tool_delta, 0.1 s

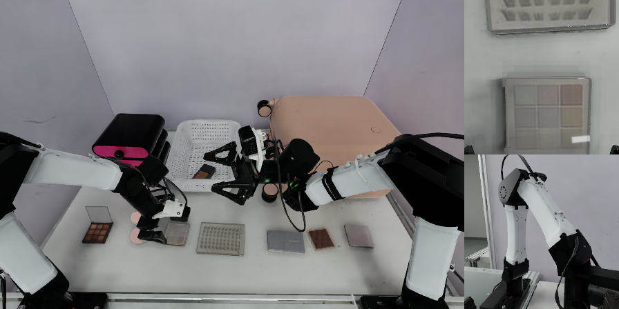R -43 372 362, -94 -24 -22, -23 0 97, 91. L -195 642 391, 35 94 -2, -11 2 -99, 91. Camera 682, 0 67 75, 100 0 0

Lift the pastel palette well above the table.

L492505516498499499501
